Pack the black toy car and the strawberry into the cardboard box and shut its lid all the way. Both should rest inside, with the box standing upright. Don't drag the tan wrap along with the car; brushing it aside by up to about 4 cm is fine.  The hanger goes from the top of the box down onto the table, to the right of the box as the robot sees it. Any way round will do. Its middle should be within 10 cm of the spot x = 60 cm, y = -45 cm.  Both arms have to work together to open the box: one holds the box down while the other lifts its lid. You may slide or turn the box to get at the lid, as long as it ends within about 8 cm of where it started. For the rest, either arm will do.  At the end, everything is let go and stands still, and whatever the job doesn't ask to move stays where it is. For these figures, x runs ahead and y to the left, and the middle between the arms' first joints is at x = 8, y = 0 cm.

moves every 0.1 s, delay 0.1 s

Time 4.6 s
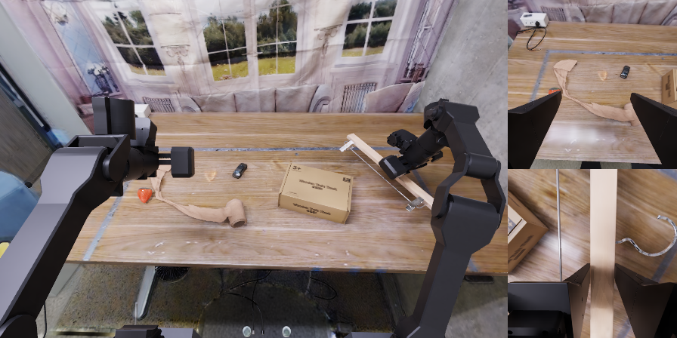C546 R614644384492597522593500536024 L445595356501567575600500499086

R528538507500511501490
R524537507500510500490
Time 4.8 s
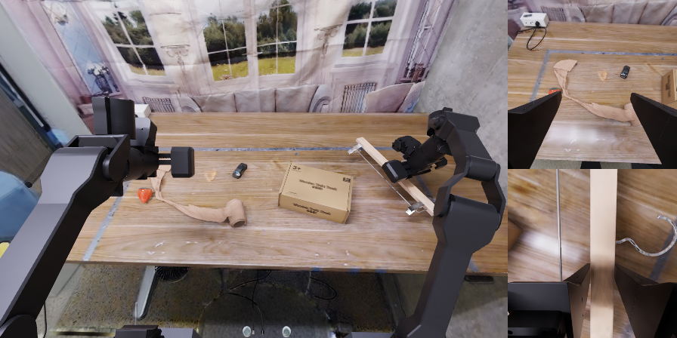C546 R619652385493597522596500529024 L445595356501567575600500499086

R513528504500506500490
R504521502
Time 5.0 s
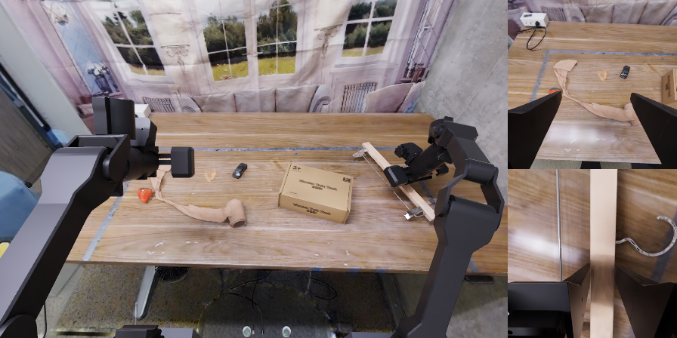C546 R622657385494597522597500525024 L445595356501567575600500499086

R500511501
R500504500
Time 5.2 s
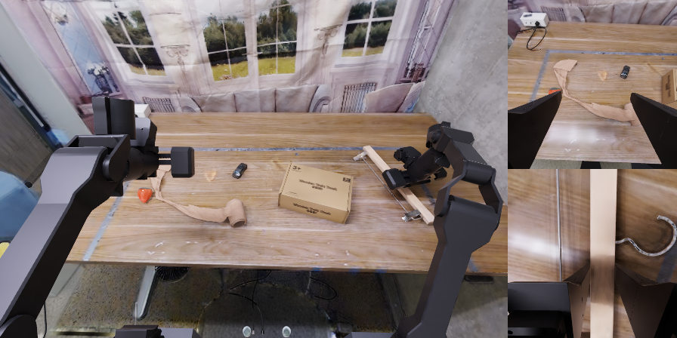C546 R622659385494597523597500525024 L445595356501567575600500499086

hold
hold
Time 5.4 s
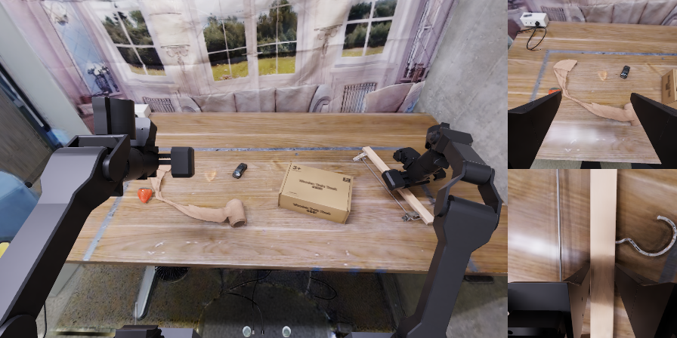C546 R622659385494597522597500525024 L445595356501567575600500499086

hold
R500500500500499500523 L516508508495494493485
R500500500500500500523 L533516516489489486485
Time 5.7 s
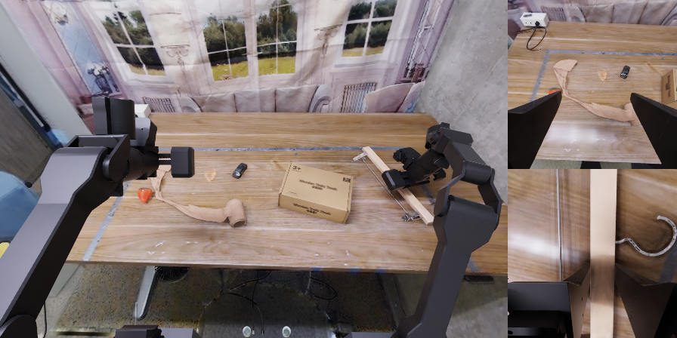C546 R622659385494597522597500525035 L449597358502570571600494504071

R499499500500500500522 L541520520486486483500
L540519519487486483505
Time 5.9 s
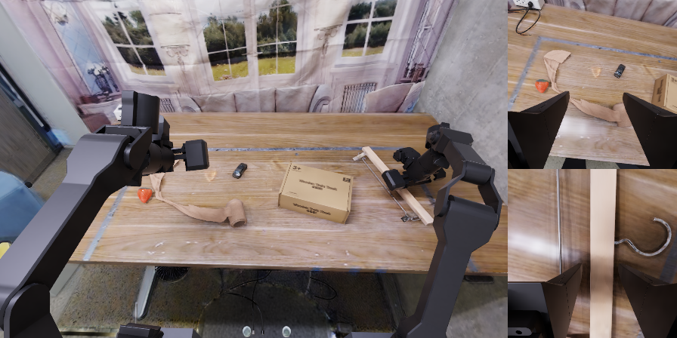C546 R622659385494597523597500525048 L455601361503575566598486512073

R498484495 L541519520487486484500
R496467490 L541519520487485483500
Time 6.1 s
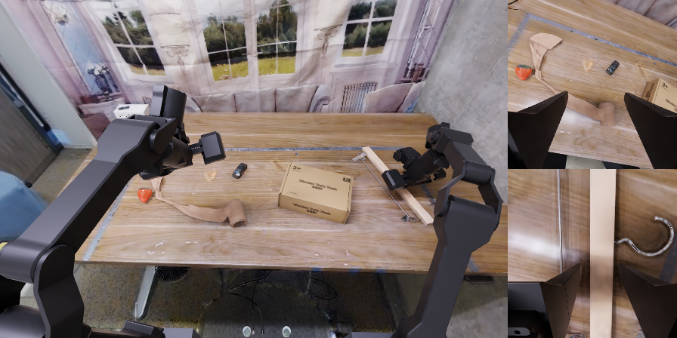C546 R621658385494597522597500525046 L463605364505580559594477524071

R486465482503502500500 L541518519487485483500
R475473474505503501500 L541518519487486483500
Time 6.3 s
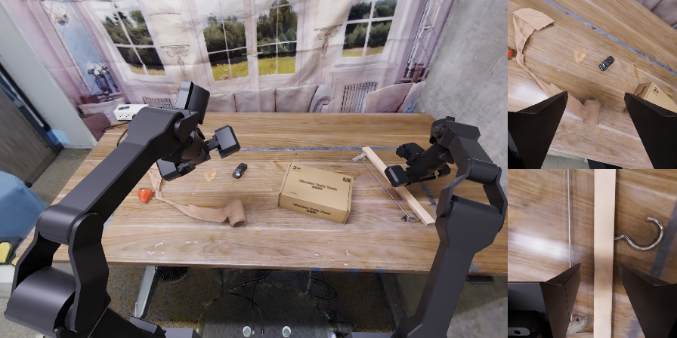C546 R618648380494597525597499524046 L473610369509586551586468540071

R462490466509506502500 L541519519486486482500
R453501459511507502500 L540518518486485482500
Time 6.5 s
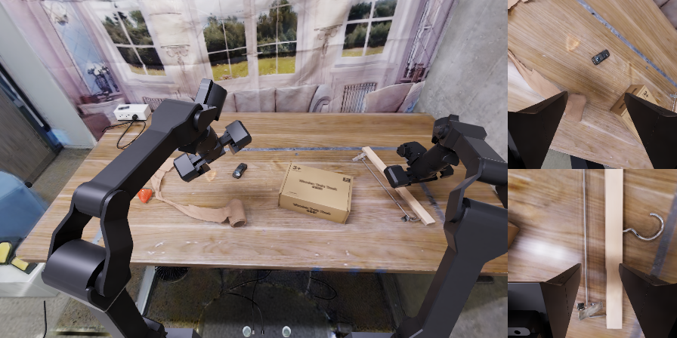C546 R610646372494595531598499520046 L481614373514589543577462551071

R451505457512508502500 L537517516487484481500
R451505457511508502500 L535515515487484481500
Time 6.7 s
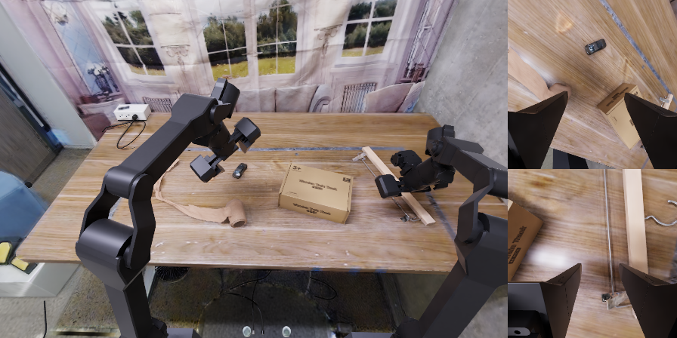C546 R600647363495592539599499514046 L488618376521590537565459564071

R451504457511509502500 L536515515487484480500
R450504457512508502500 L535515514487484480500
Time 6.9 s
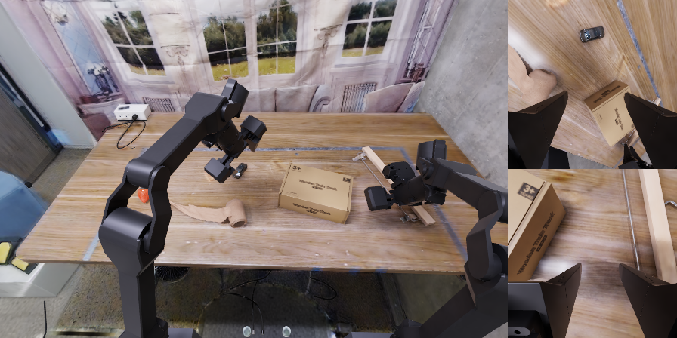C546 R592647357496590544600500510046 L493621378527590533555457572071

R450504462513509502500 L535515514487483479500
R449504467514510502500 L536515514486483479500
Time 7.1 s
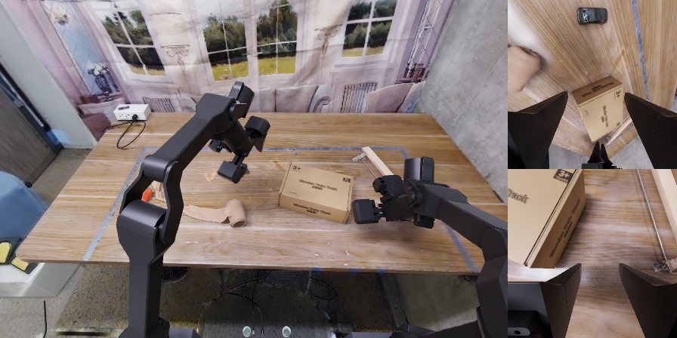C546 R579648347499584554600500502046 L502625381538588528535459584071

R455505481512508502500 L535515514486483479500
R461505493510506501500 L535514514487483479500
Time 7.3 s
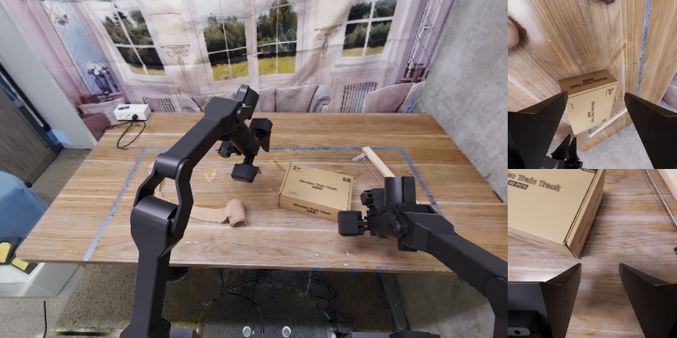C546 R571649343501580560600501497046 L509629383547585525518463591071

R464504503510505499500 L527513511489487484500
R464505508510505499500 L521512508492491489500
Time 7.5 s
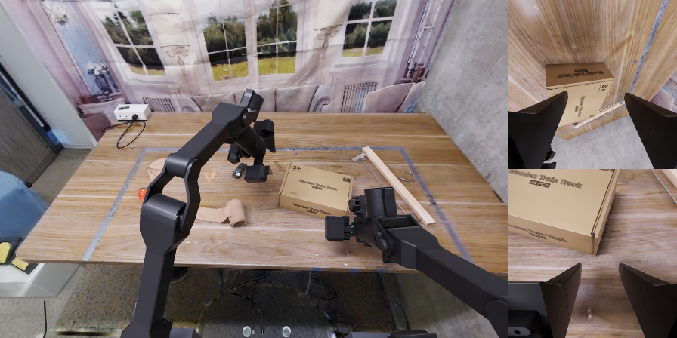C546 R565650344503577564600500495046 L514631385552582524507468595071

R465506513510505500500 L514515505495496496500
R466506515510505500500 L510519502496498500500
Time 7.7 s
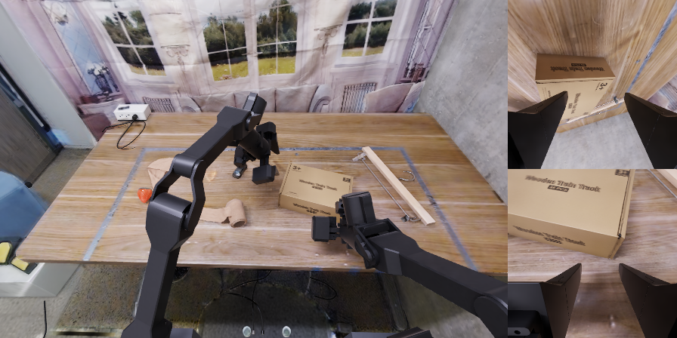C546 R558651346506572569600500491046 L517634386554581523502471596071

R480504509506503500500 L506513500
R495501503 L502504500
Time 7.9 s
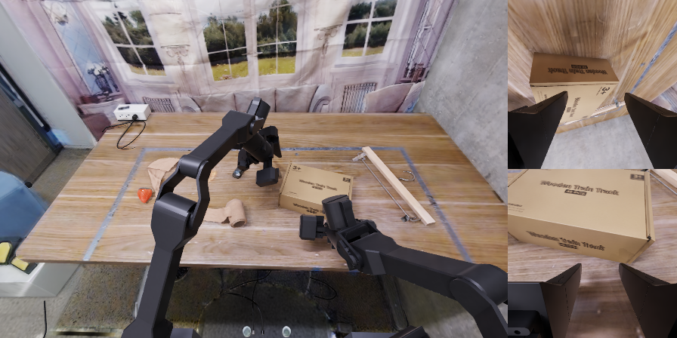C546 R553652348508568573599501488046 L518638386553582521503473596071

hold
hold
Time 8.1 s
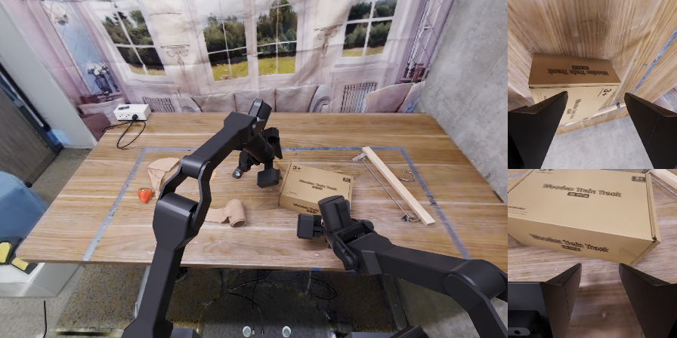C546 R553652348508568573599500489046 L518638386553582521503473596071

hold
hold
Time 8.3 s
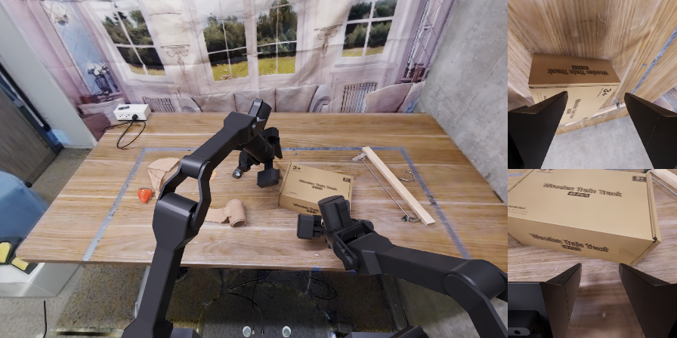C546 R553652348508568573599500489046 L518638386553582521503473596071

R501499504501500500460 L501506500
R502497508501500500460 L503513500500501500500
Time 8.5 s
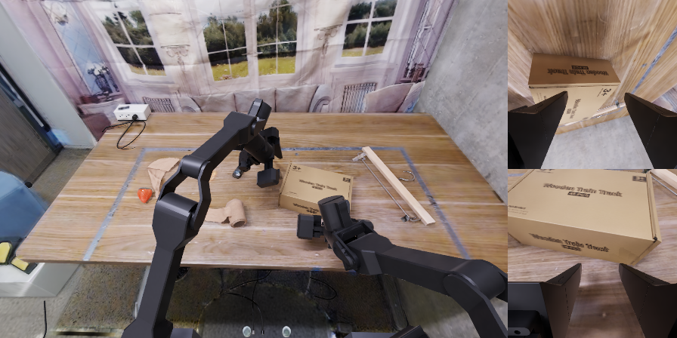C546 R553652349508568573599500489031 L518638386553582521503473596071

R503498511500501500470 L502514500
R503499511500500500491 L500510500
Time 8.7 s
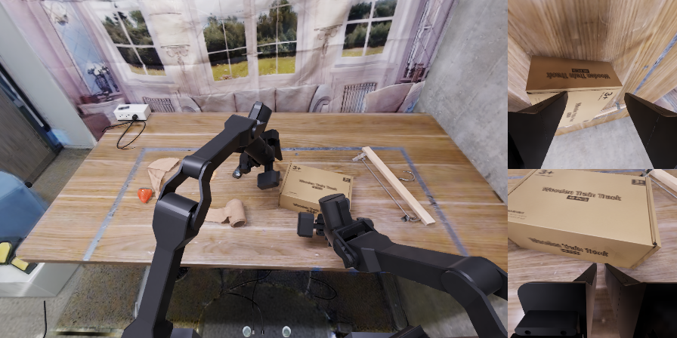C546 R554652351508568573599500488000 L518641386553582521503473596071

R503500509 L500507500
R503499509 L501504500
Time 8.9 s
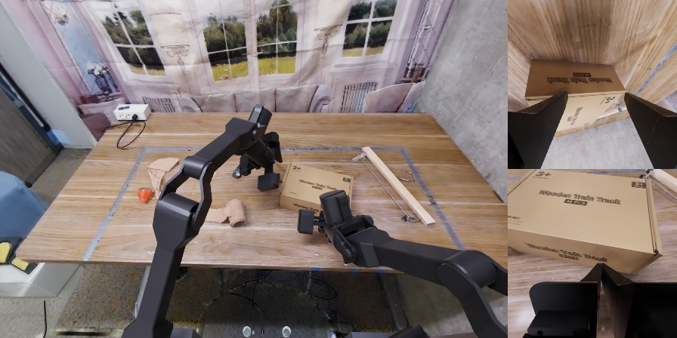C546 R555652353508568573599500489000 L518643386553582521503474596071

R502490506 L501503500
R501481503 L500504500
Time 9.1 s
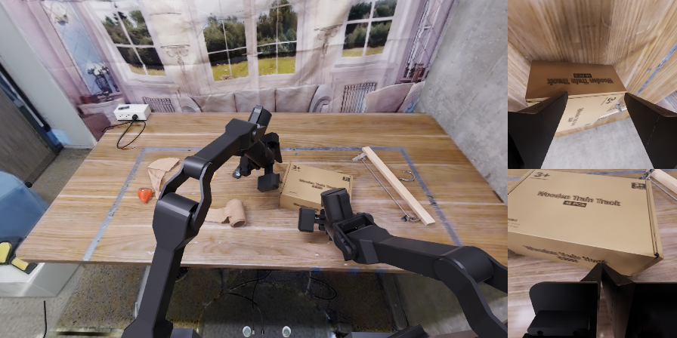C546 R555651354508568573599500489000 L518643386553582521503473596071

R500476502 L500504499
R501474503 L501502499
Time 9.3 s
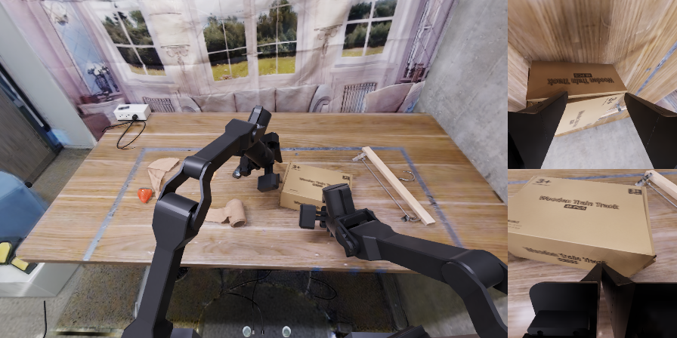C546 R555646354508568572599500489000 L518643386554582522503473596071

R501475504 L501503499
R502475506 L500503499
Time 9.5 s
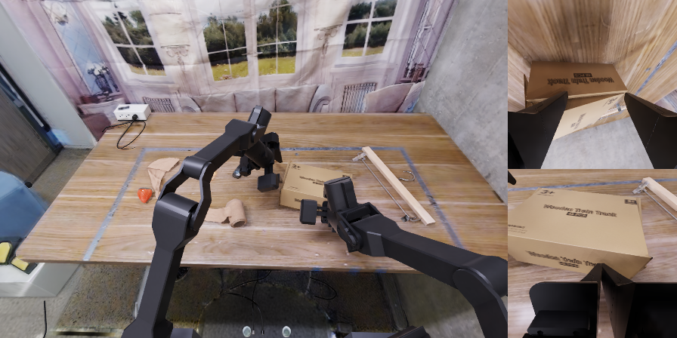C546 R555641355508568572599500488000 L519643386554582522503473596071

R502479506 L500503499
R502481506 L501503499
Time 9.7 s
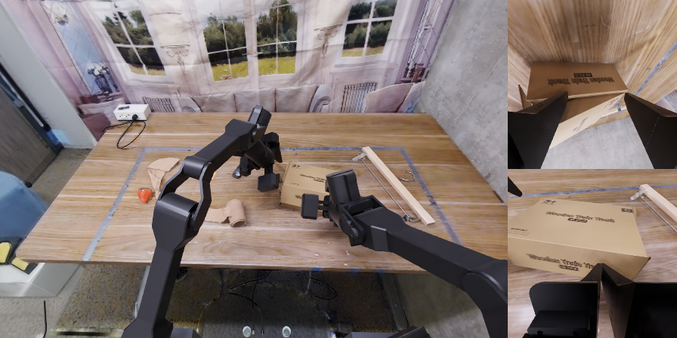C546 R556637356508568572599500489000 L519643386554582522503472596071

R497506493
R492530479
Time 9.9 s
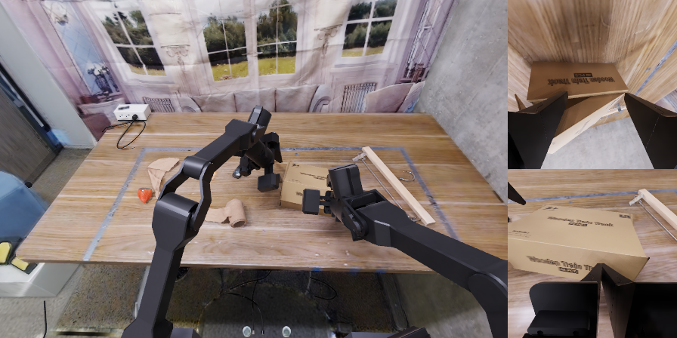C546 R555636356508568573599500489000 L519643386554582522503472596071

R493545483
R498547494
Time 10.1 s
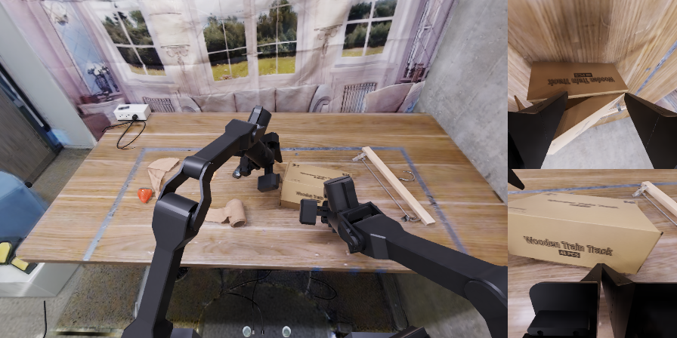C546 R554648351508568573599500489000 L519643386554582522503472596071

R503536509
R506524518
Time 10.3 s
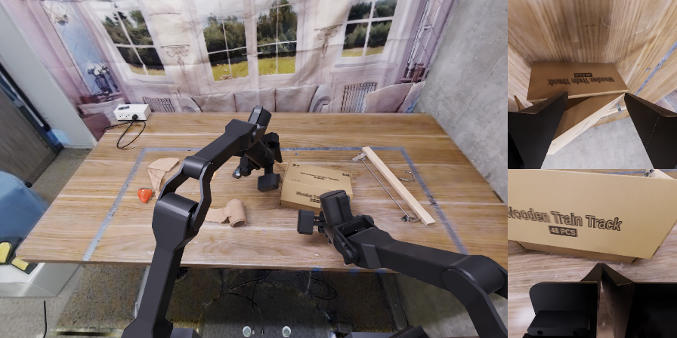C546 R555655353508568573599500488000 L519643386554582522503472596071

R505504514
R502490505
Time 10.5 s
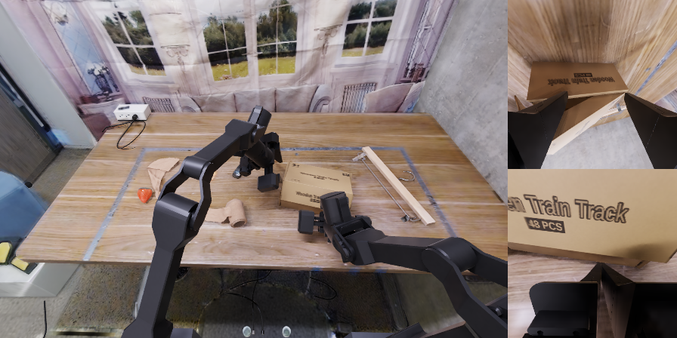C546 R555656355508568573599500489000 L519643386554582522503472596071

R500472501
R500462501
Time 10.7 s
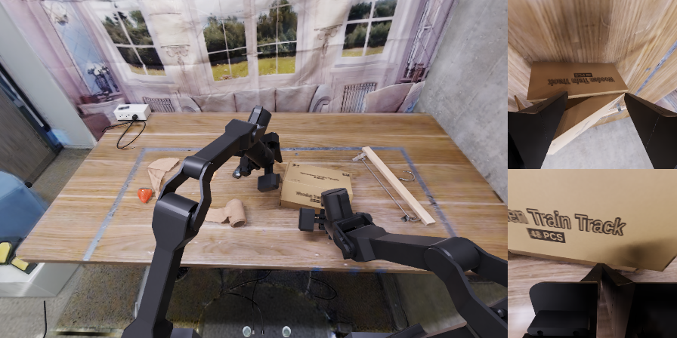C546 R555651355508568573599500489000 L519643386554582522503472596071

R502452506
R504446511499500500500
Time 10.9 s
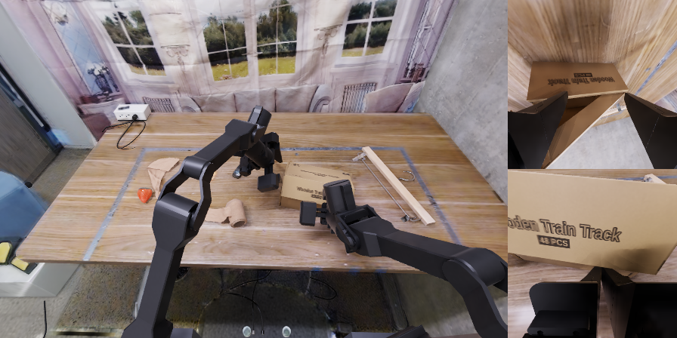C546 R555643356508568572599500489000 L519643386554582522503472596071

R508444519495500500500
R510447525491500501500
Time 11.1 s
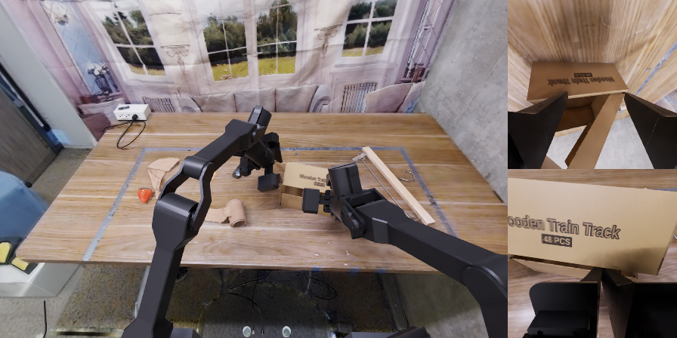C546 R557631360508570571599500488000 L519643386554581522503472596071

R513454533489500501500
R514459538489500501500
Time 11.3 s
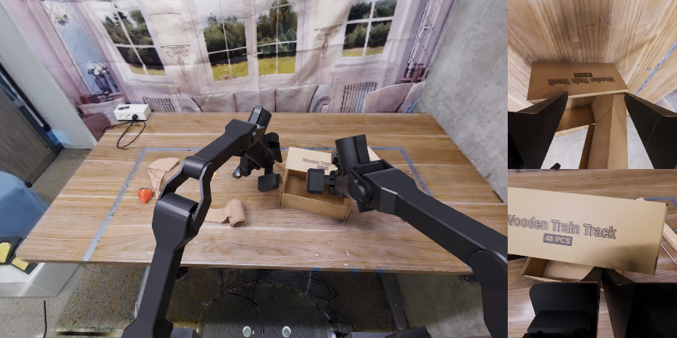C546 R560620369507577564599500488000 L519643386554581522503472596071

R515468542490500501500
R516475544492500501500
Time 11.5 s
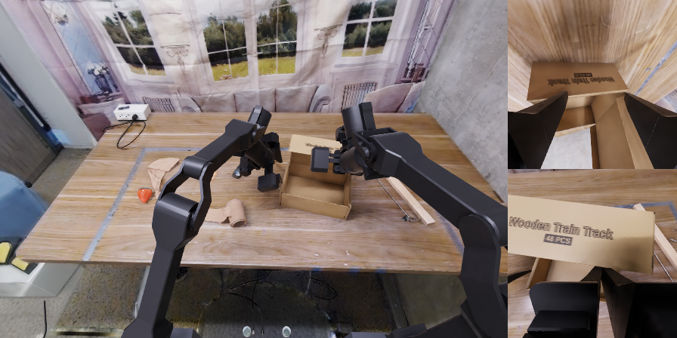C546 R563614377507581558599500488000 L519643386554581522503472596071

R511486533496500500500 L475486504
R508494521 L450470509500500501500
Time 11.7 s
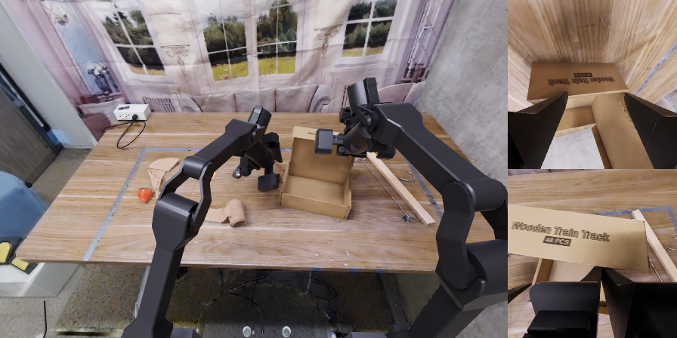C546 R565612383507582556599500488000 L517643386554582521504473596071

R507487496 L431474505505506511500
R510477477500501500500 L428486495509513521500
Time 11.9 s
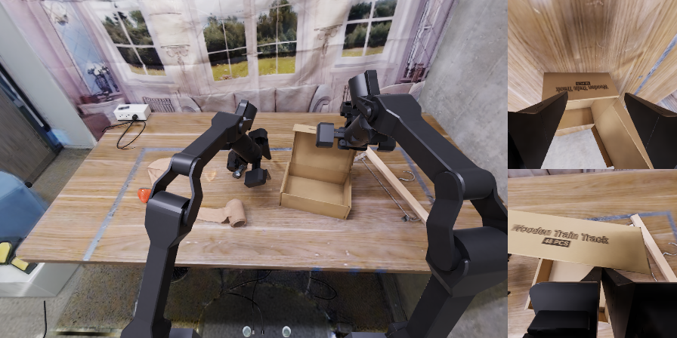C546 R566611384507582556599500488000 L502636388550584521507473596071

R532475481502510500500 L427497490510516525500
R551481495503517500500 L424498490509515524500
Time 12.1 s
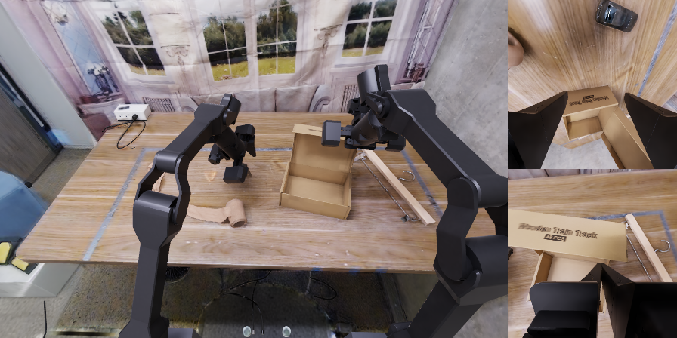C546 R574604379511581557598500480000 L484636385534592521528469591071

R563485503503520500500 L424496490509514522500
R563484503503519499500 L425495490509514522500
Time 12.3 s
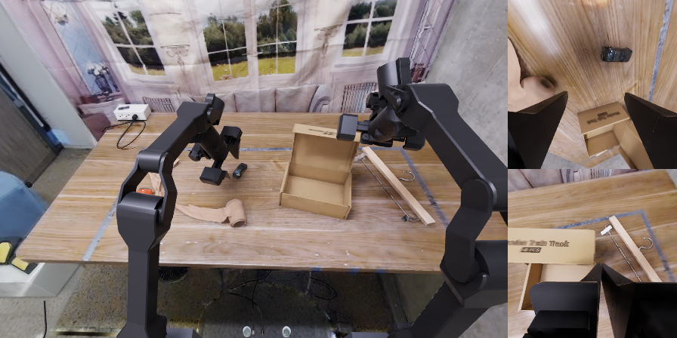C546 R584601379518581557595501469000 L472636384525594522539469587071

R536491502502511499500 L425496490509515524500
R511497501501504500500 L424496490509515525500
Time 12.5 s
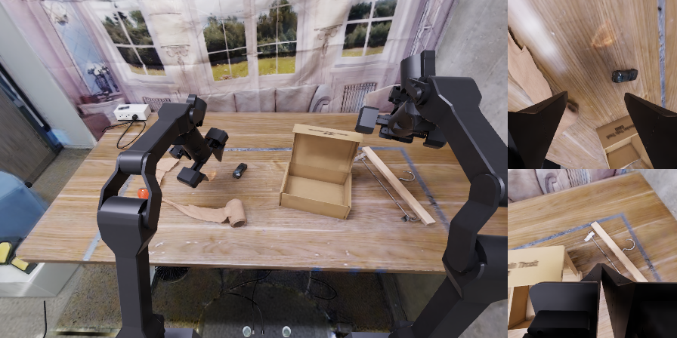C546 R593599379525579556592500460000 L453635381510596526556473578071

R498501501 L426500490507521521500
L429503490505526518500
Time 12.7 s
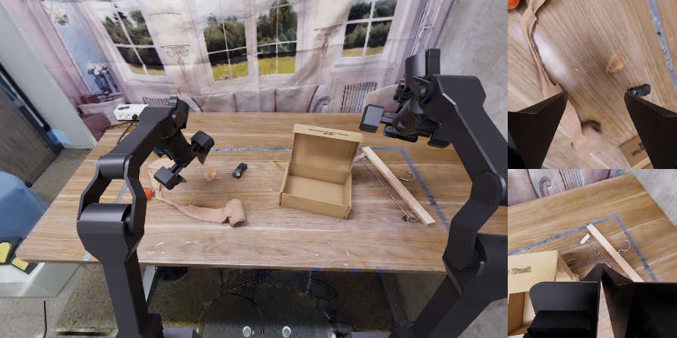C546 R592599380524580556592501460000 L442635380502596529567477571071

L431508490502533516500
L432510490501536515500
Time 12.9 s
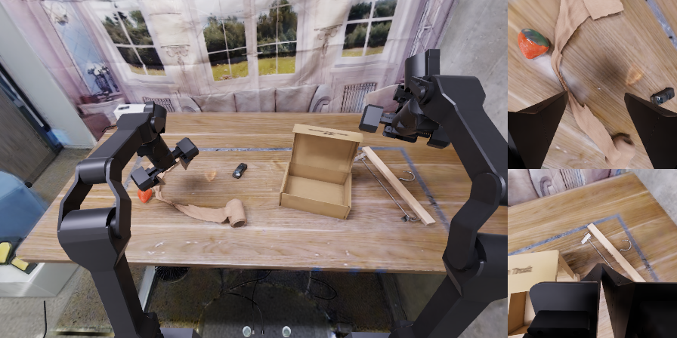C546 R592599380524580556592501460000 L428637378499595530583484554071

L433511490500539515500
L433512490500539515500
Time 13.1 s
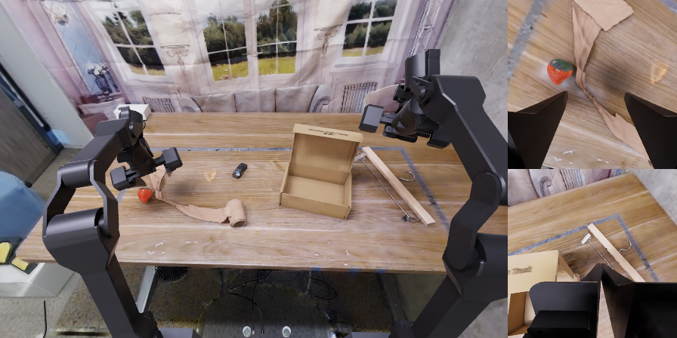C546 R593599380524579556592501460000 L412641375499595530597494522071

L460506494500524509500
L487499499501508503500
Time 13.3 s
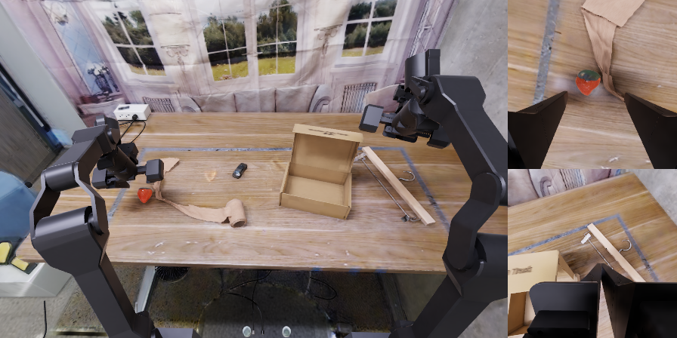C546 R593599380524579556592501460000 L405642373499596530600499506071

L501496502
L499496501
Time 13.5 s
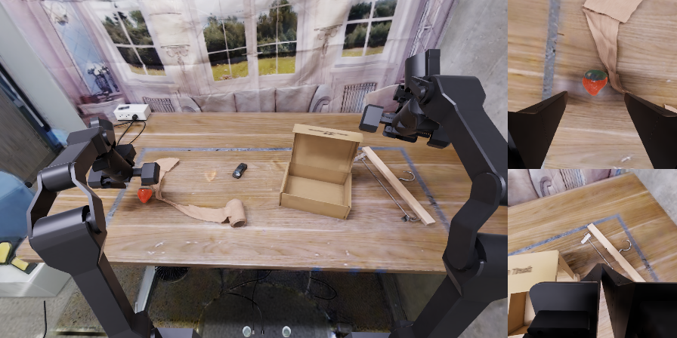C546 R593599380524579556592501460000 L406642374500595530600498508071

L498497501
L499496501
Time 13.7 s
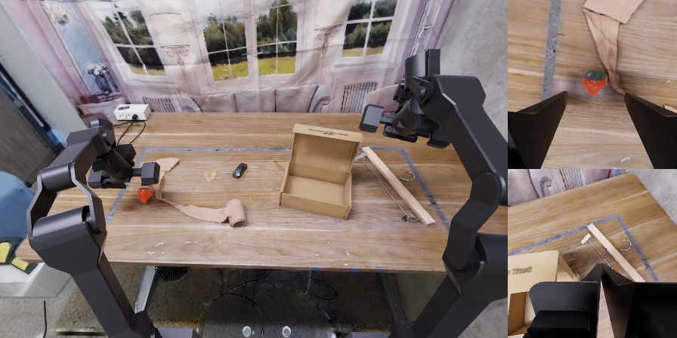C546 R593599380524579556592501460000 L406642374499595530600498508071

L500497501
hold
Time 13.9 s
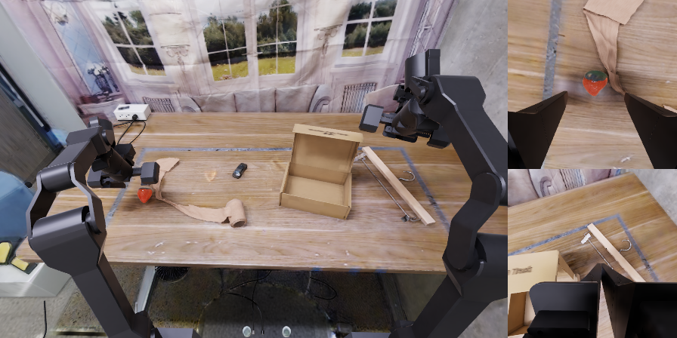C546 R593599380524579556592501460000 L406642374499595531600498508071

hold
hold
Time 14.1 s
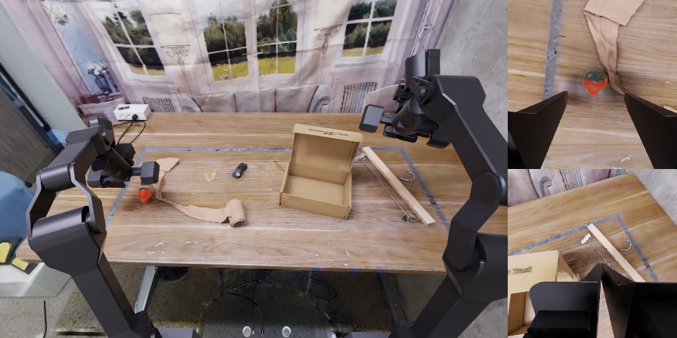C546 R593599380524579556592501460000 L406641374499595531600498508071

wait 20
L499514505
L499527511
L499533513
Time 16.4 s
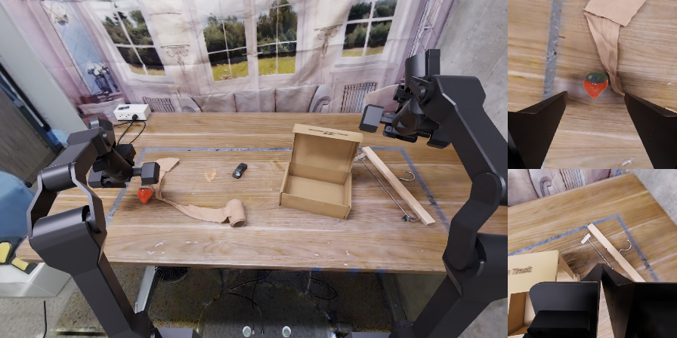C546 R593599380524579556592501460000 L405646376499595531600498508071

L500531512
L500523509
